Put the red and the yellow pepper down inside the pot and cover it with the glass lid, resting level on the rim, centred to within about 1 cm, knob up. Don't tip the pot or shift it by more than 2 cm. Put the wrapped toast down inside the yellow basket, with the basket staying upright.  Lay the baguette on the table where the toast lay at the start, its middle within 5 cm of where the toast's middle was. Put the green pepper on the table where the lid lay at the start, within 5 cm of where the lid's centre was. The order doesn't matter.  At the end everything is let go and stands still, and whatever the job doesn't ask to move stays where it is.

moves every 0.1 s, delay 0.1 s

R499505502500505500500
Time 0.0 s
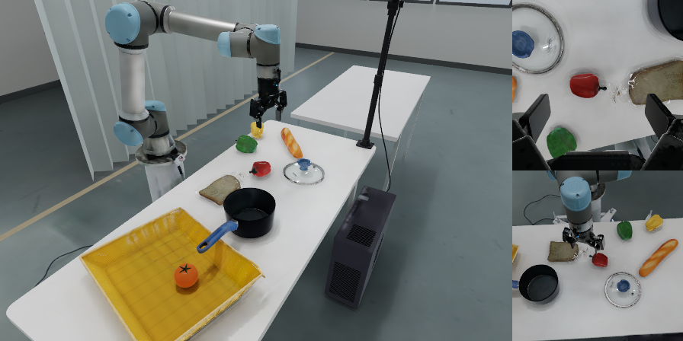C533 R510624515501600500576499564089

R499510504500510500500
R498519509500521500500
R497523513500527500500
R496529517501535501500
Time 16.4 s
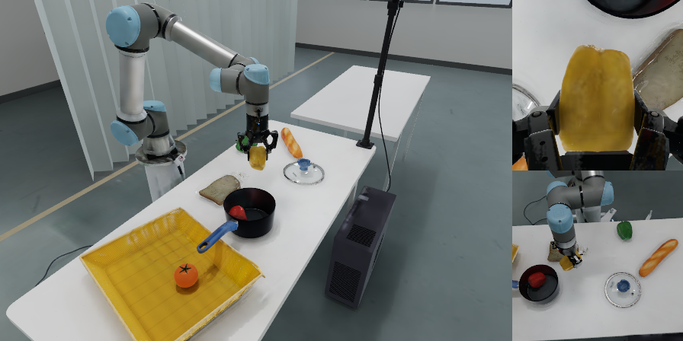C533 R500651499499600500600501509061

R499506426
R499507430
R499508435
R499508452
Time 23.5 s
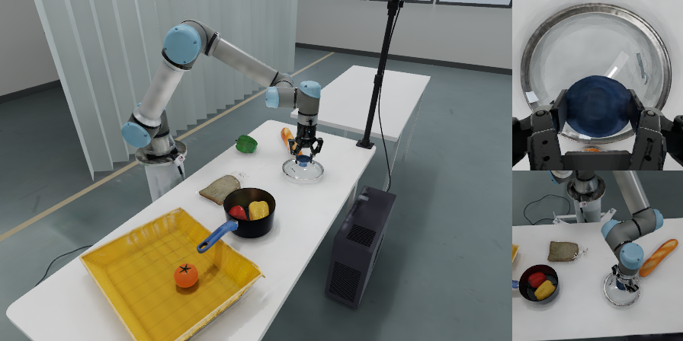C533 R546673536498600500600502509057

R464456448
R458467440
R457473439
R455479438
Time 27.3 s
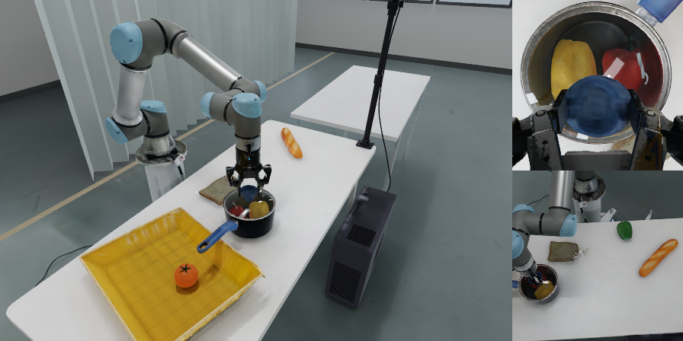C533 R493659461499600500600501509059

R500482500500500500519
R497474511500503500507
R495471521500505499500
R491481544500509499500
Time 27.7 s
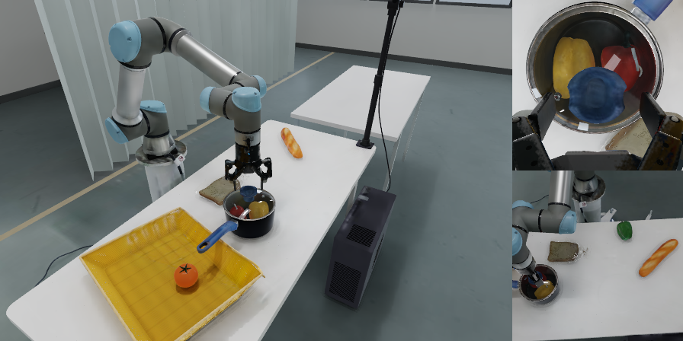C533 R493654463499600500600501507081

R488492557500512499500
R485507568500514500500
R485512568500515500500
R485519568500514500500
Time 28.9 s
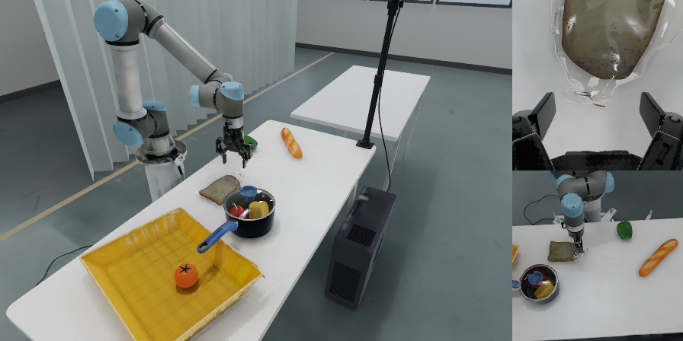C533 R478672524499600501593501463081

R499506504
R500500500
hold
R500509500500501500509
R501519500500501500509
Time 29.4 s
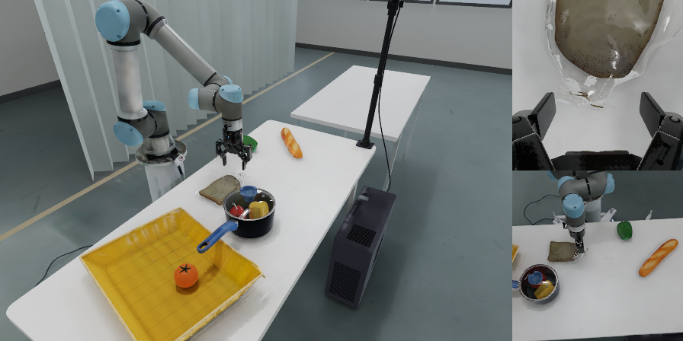C533 R478675525500600501592500462081

R499534498500501500509
R498541496
R493532492
R491518488
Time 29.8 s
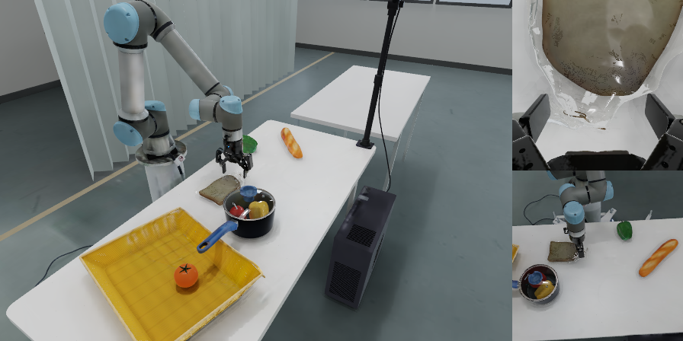C533 R477686524500600500592500461089

R490504487
R492502489
R496500494
R498500497
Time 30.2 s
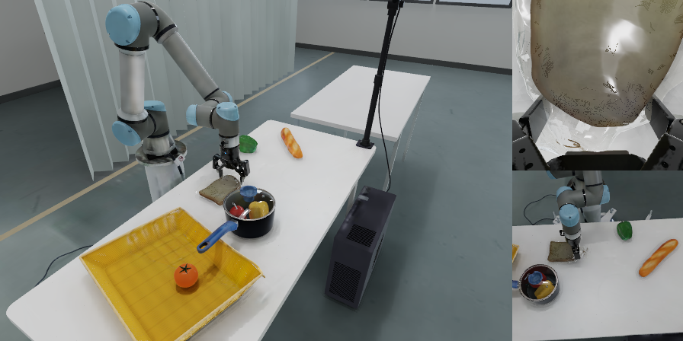C533 R474689520500600501592500461089

hold
hold
hold
R501500500500500500460
R501499500500500500460
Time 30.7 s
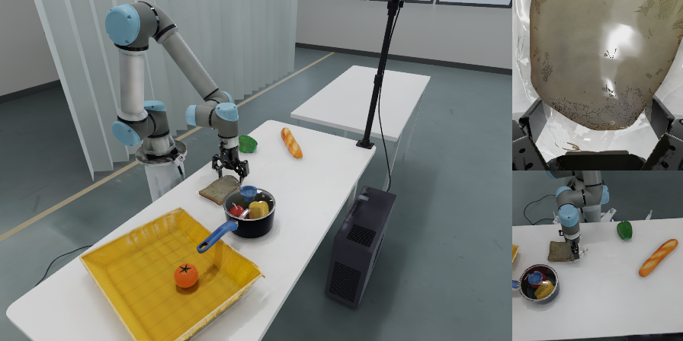C533 R474689520500600501592501461089

R501500500500500500460
R500500500500500500465
R500500500500500500466
R500500500500500500466
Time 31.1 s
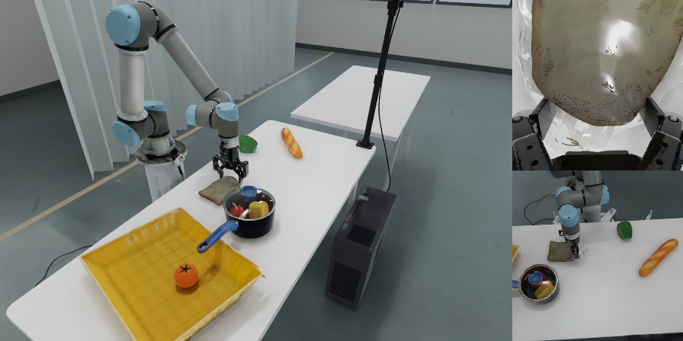C533 R474689520500600501592501461080

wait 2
R499490500
R499480499
R495461487
R490450475
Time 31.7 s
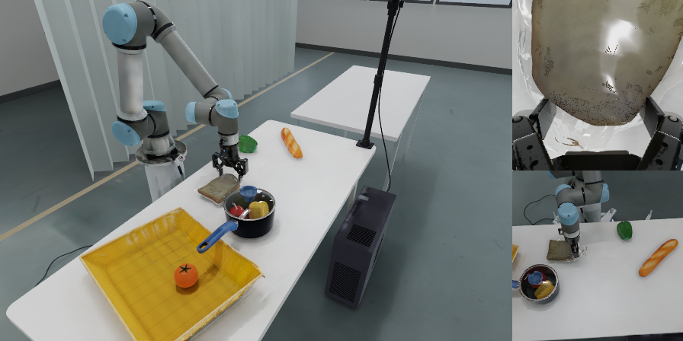C533 R474685519499600501592501461080

R481447457
R476453448500499500490
R471463438
R470468436500498500490
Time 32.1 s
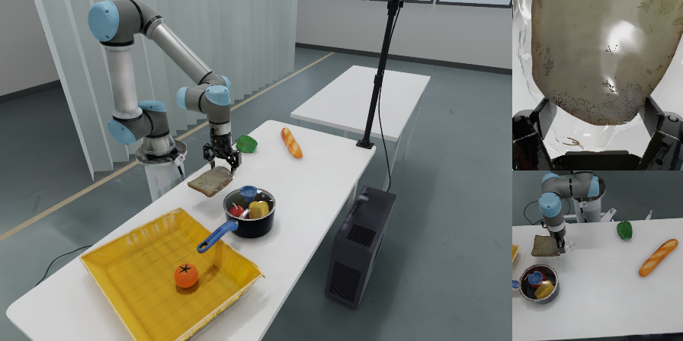C533 R467667504499600501592501462079

R468476433
R468479432
R468484431500499500490
R468486431
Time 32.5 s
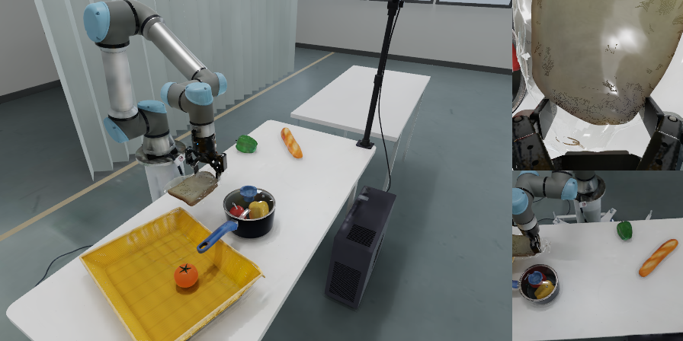C533 R456658480499600501593501463079

R467490431
R467492430500499500490
R467495430
R467498430
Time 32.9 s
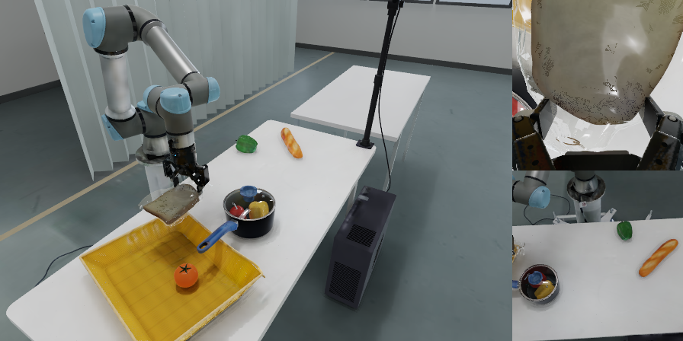C533 R445654454499600500593501464079

R468503433500499500490
R470507437
R478511455
R485514470
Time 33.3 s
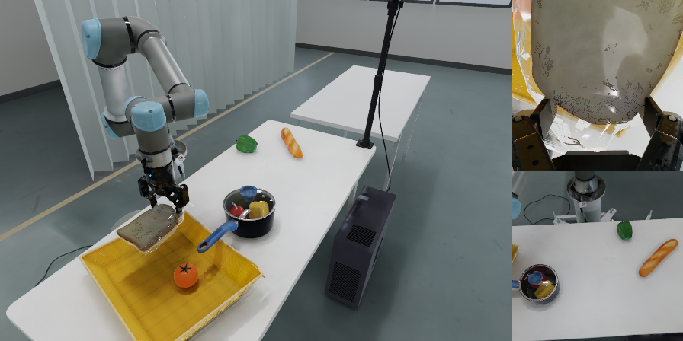C533 R434655431499600500594501465079

R494510488
R497505494
hold
hold
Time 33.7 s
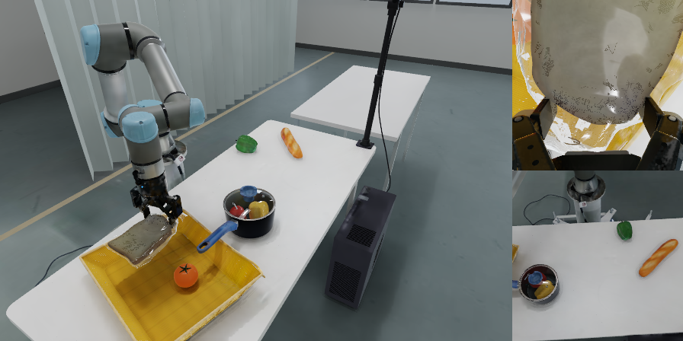C533 R431658425499600500594501465079

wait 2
R500510500
R500520500
R500541500
R500555500
R500558500
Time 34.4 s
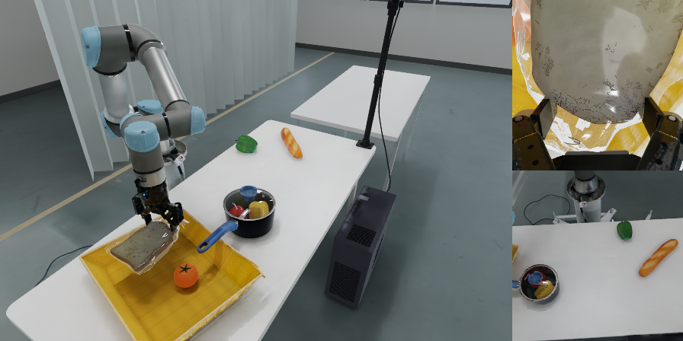C533 R432667425499600500594501465079

R500550500
R499533500
R499521500
R499508500
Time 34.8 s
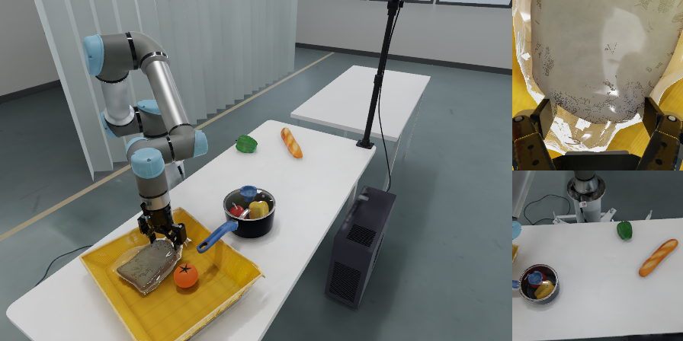C533 R431683425499600500594501465078

R500504501
hold
hold
hold
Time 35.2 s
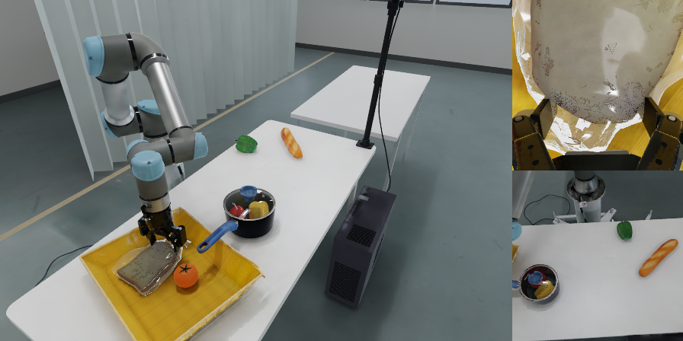C533 R431685425499600500594501465078

hold
R500500500500499500514
R500500500500499500511
R500490500500499500511
R500481500500500500508
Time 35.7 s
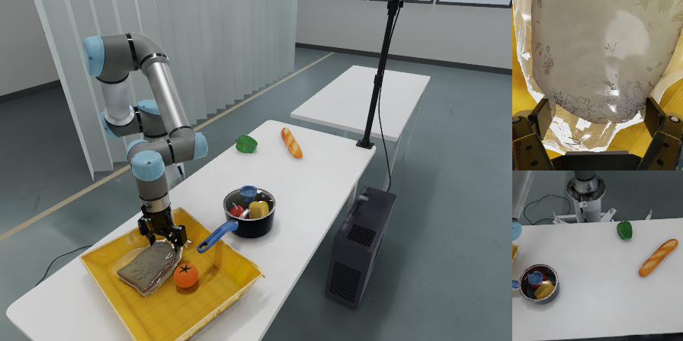C533 R431685425499600501594501466085

R504459504
R508445509
R519439526499498500500
R526446539500496500500
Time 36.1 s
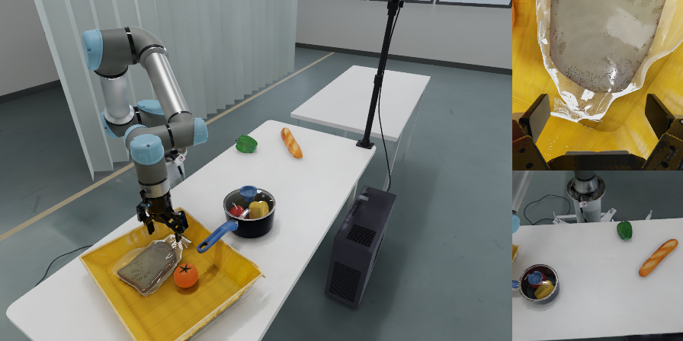C533 R433671428499600501594501466089

R534458553500495500500
R536467557500495500500
R540477562499495500500
R540482563500494500500
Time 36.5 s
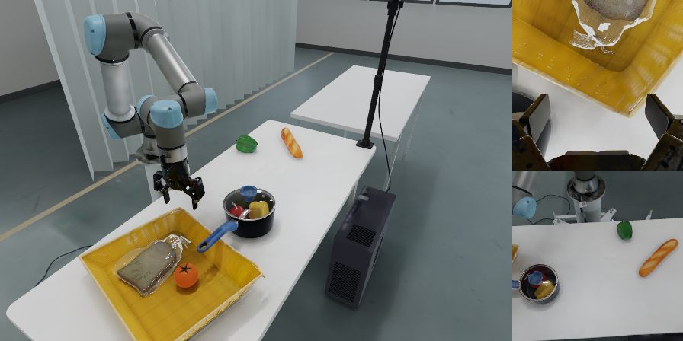C533 R445657447499600501596501472089

R541488563500494500500
R541490563500494500500
R541493564500495500500
R541494564499495500500
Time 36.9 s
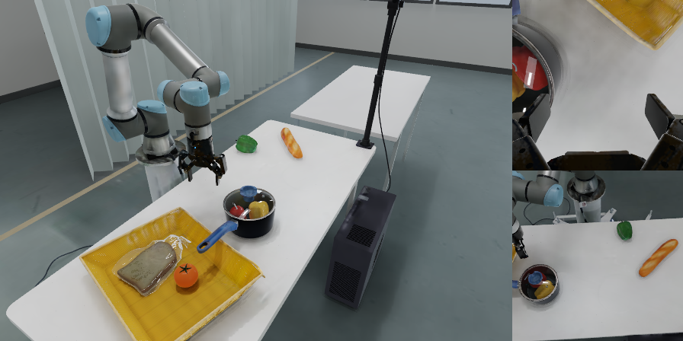C533 R459653470499600501598501479089

R541497564499495499500
R541499564499494499500
R541501564500495500500
R541501564500495500500
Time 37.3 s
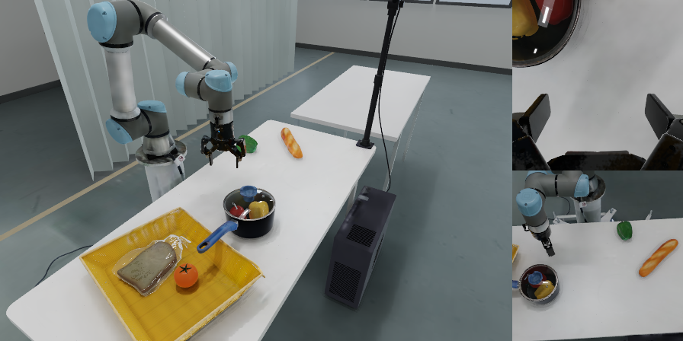C533 R474652493499600500599501485089

R541503564500495500500
R540504564500494500500
R541506564500494500500
R541506564500494500500
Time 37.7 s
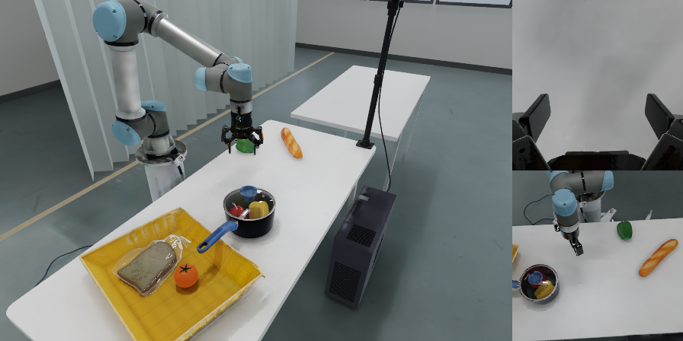C533 R488654517499600500600501492089

R541507564500495500500
R541508564500495500500
R541510563500495500500
R542511563500494499500
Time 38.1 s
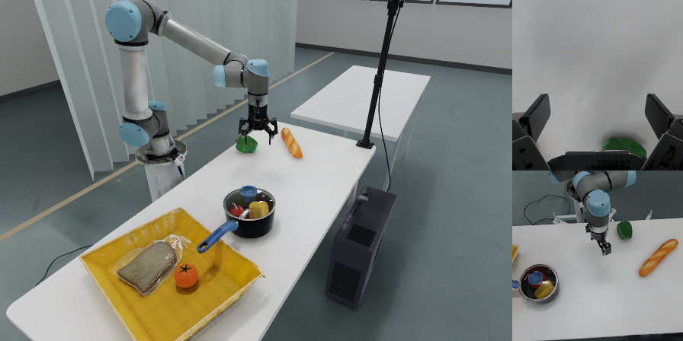C533 R503656540499600500600501498089

R542512563500494500500
R541512563500494500500
R541513563500495500500
R541514563500495500500
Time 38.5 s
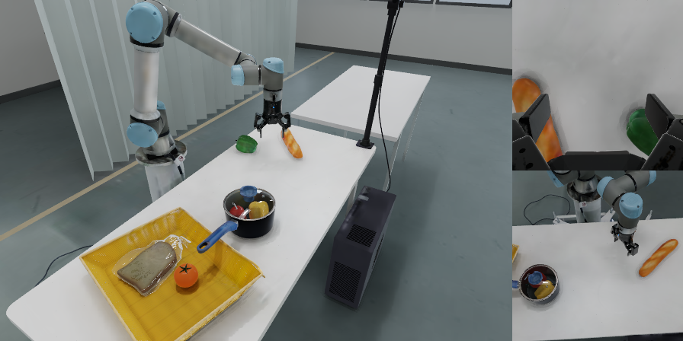C533 R517661563499600500600501506089

R541516563500495500500
R541517563500495500500
R538519559500495499500
R537520556500495499500
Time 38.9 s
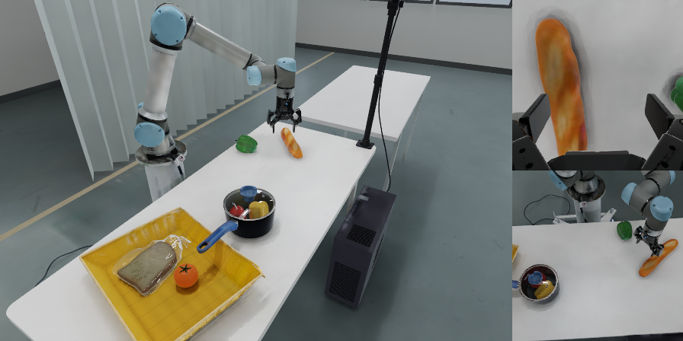C533 R531667586499600500599501512089

R526519540500496500500
R519517527
R508509511
R504504506
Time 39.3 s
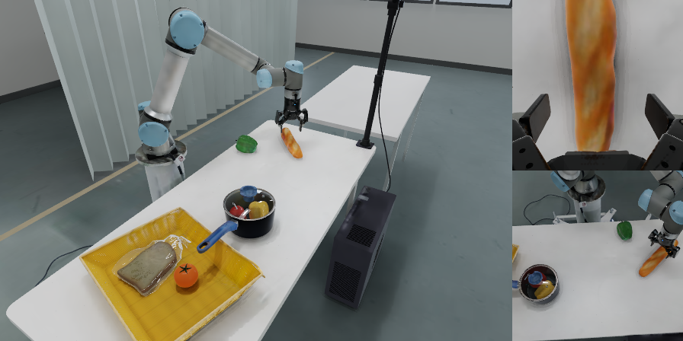C533 R540673600499600500599501516089

R501499501
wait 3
R500508500
R500516500
R500528500
R499534500
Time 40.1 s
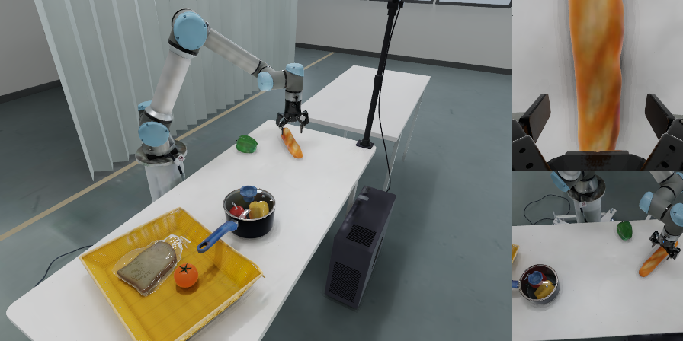C533 R541677601499600500599501516089

R499529500
R499520500
R500508500
R499505500
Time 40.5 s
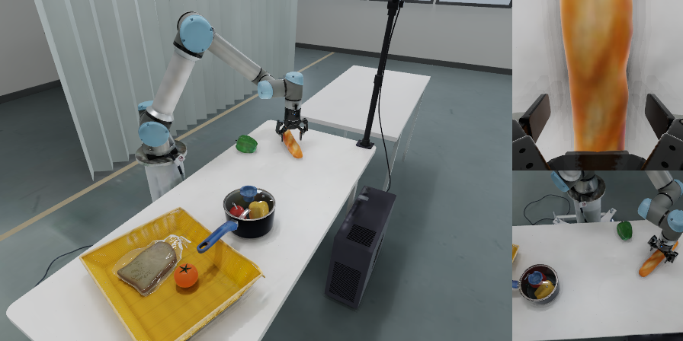C533 R541686601499600500599501516089

hold
hold
R499501500499500500460
R499501500499500500460
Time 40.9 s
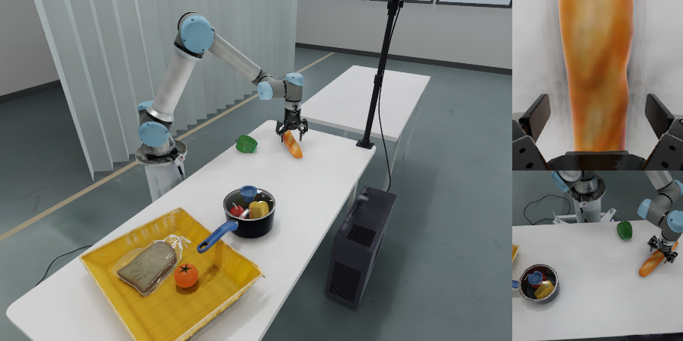C533 R541686601499600500599501516089

R500500499500500500460
R500500499500500500460
R500500500500500500460
R500500500500500500460
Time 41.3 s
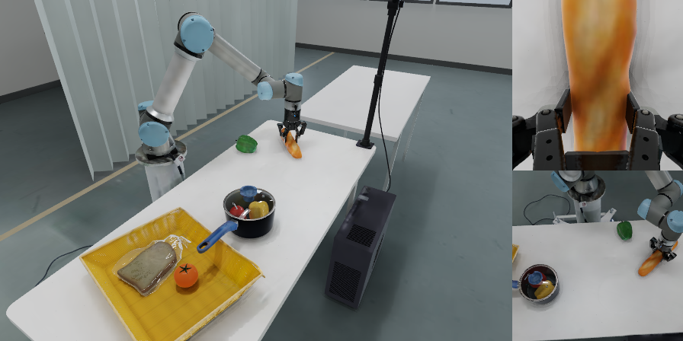C533 R540687601499600500599501516051

R500500500500500500460
R500500500500500500460
hold
hold
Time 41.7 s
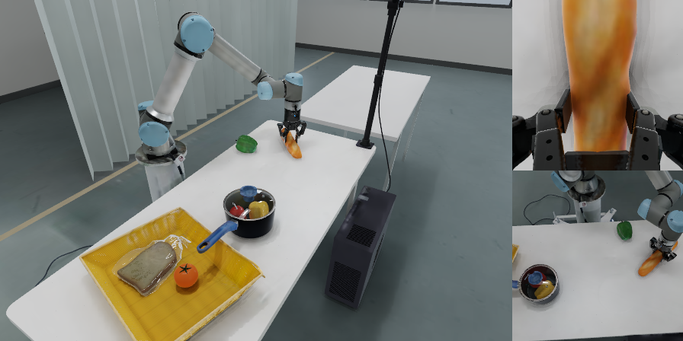C533 R540687601499600500599501516051

R500490500
R499480499
R490463487500501500490
R481454475500503499490
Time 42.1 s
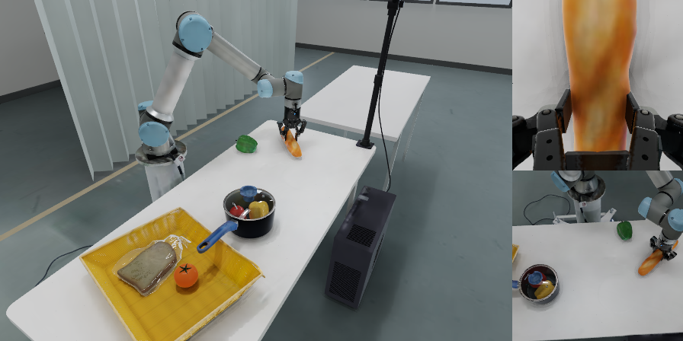C533 R540683600499600500599501516051

R467455457500505499490
R460464449500505500490
R454475442500506500490
R453480442500506500490
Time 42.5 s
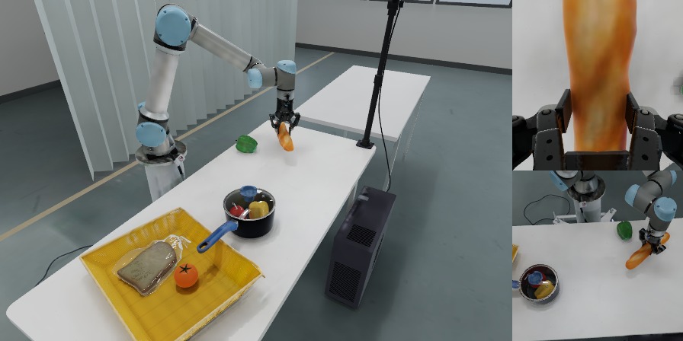C533 R528669585499600500599501510051

R452487440500507499490
R452489440500506500490
R451495439500506500490
R451496440500506500490
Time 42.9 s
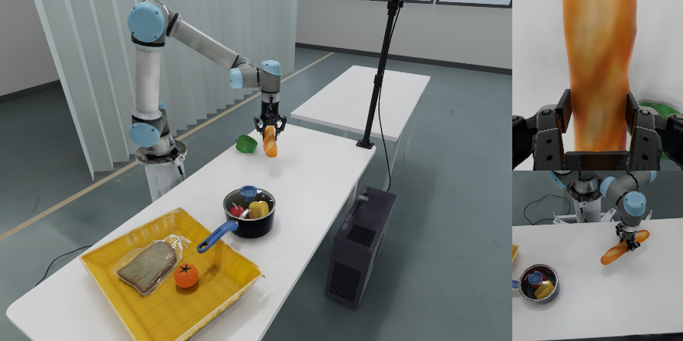C533 R511664563499600500600501502051

R451501439500507499490
R452502440500507499490
R452507440500507500490
R452509441500506500490
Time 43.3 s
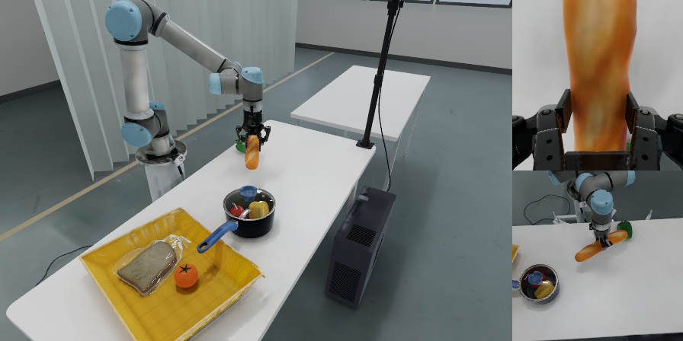C533 R494665541499600500600501494051

R453514441500506500490
R453518441500506499490
R457527446500506500490
R459535450500506500490
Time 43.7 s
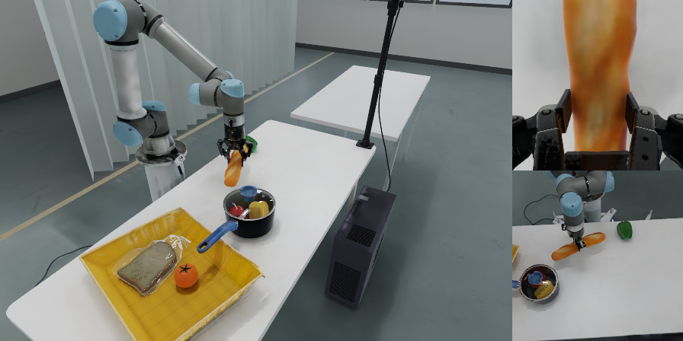C533 R477670520499600500599501486051

R473537467500504500490
R483535479
R495525494
R497518497
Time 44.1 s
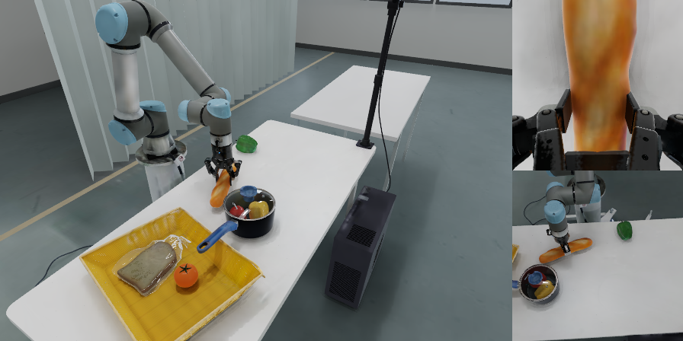C533 R468683508500600500598500482051

R499508500
R499504500
hold
hold
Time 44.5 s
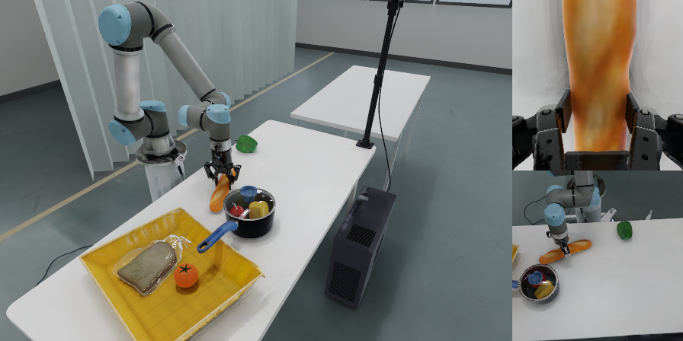C533 R468686508499600500598500482051

R500500500501500500539
R500499500500500500539
R500491500500500500539
R501482500500500500533
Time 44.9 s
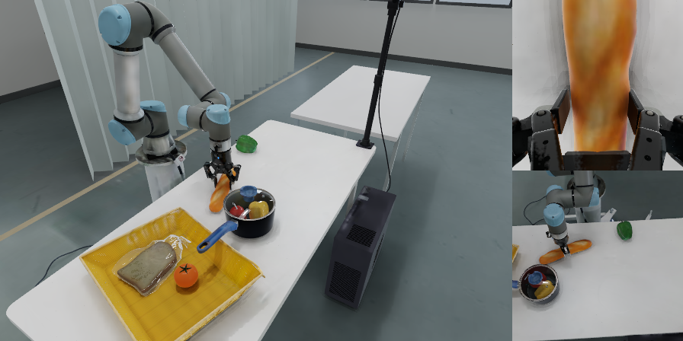C533 R468686508499600500598501482062

R503472509500496500521
R506468518500491500509
R511468539500480500500
R513472553500473500500
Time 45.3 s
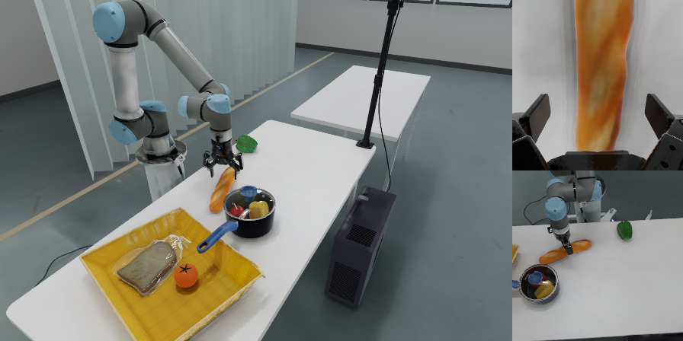C533 R469677512499600500599501489089

R517476565500467500500
R517479567500466500500
R517483569500465500500
R517486570500465500500
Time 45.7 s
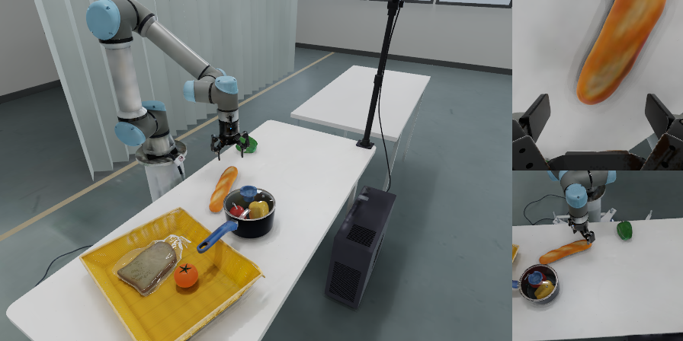C533 R474668534499600500596501528089

R517489570500465500500
R517490570501465500500
R517492571501465500500
R517494571500465500500
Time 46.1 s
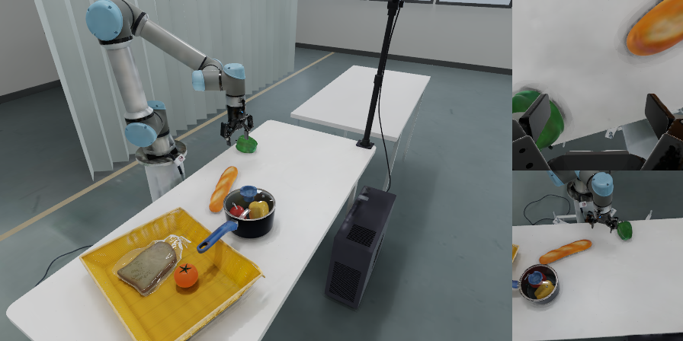C533 R480664560499600500574501567089

R516499567500467500500
R515503562500469500500
R512509544500478500500
R508512529500485500500
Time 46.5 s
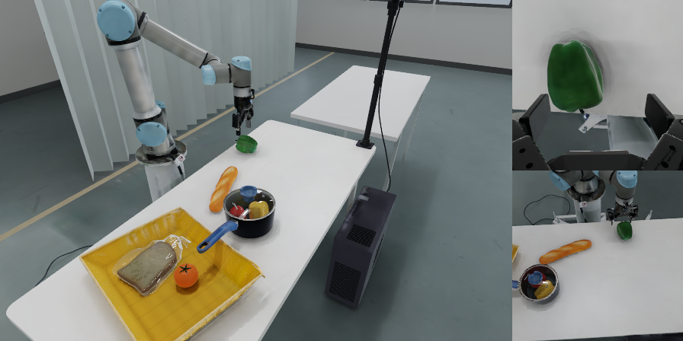C533 R486664583499600499542501591089

R504509511500494500500
R501504505
hold
hold
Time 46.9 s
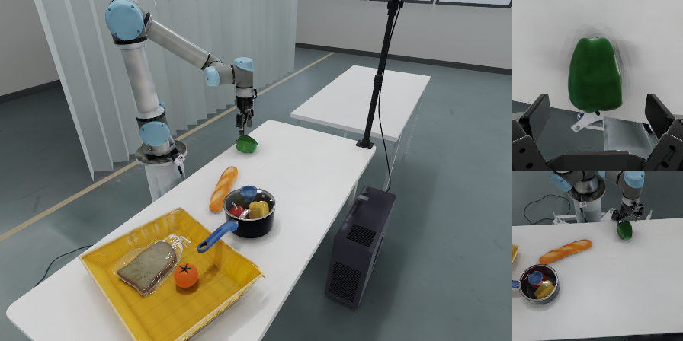C533 R487667588499600499534501594089

hold
R500510500
R500520500500502500500
R500537500
R499544500
R499538500
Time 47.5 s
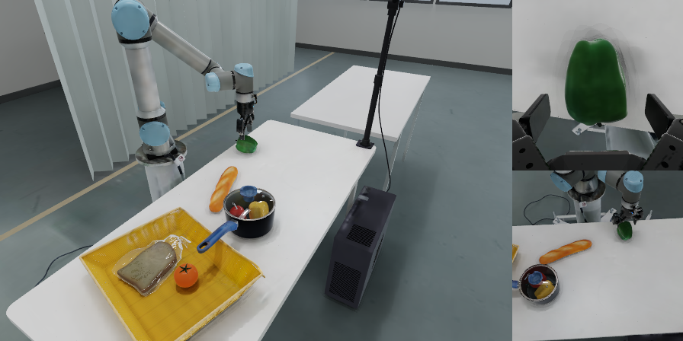C533 R487675588500600499535501594089

R499525500
R500511500
R499505500
R500501500
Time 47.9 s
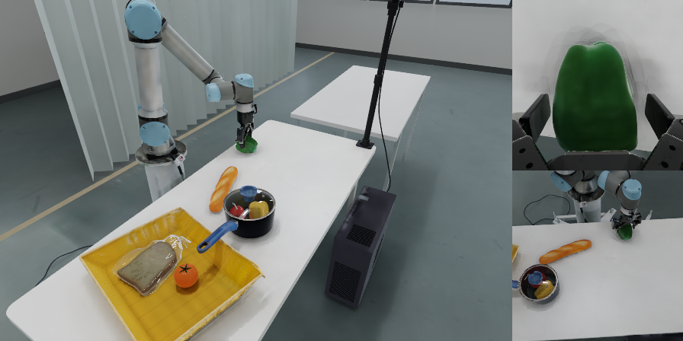C533 R487684588499600499535501594089

hold
R500500499500500500460
R500500499500500500460
R500500499500500500460
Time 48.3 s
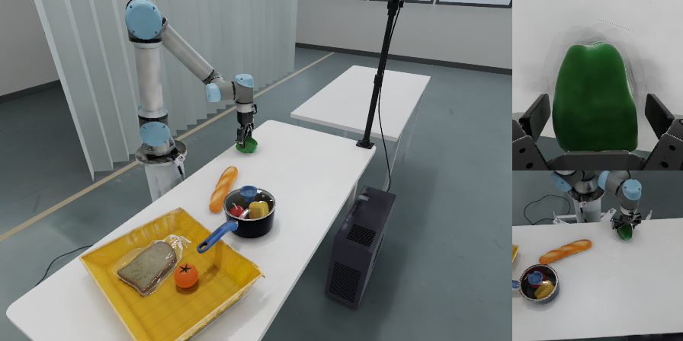C533 R487684588499600499535501594082

R500500500500500500460
R500500500500500500460
R500500500500500500460
R500500500500500500460
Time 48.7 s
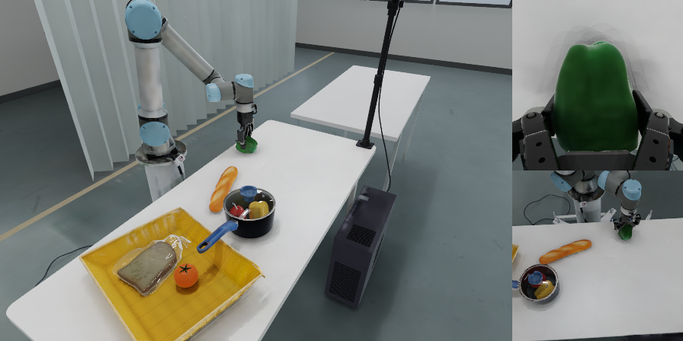C533 R487684588499600499535501594067

hold
R501491499
R502482498
R517472486
R531470475
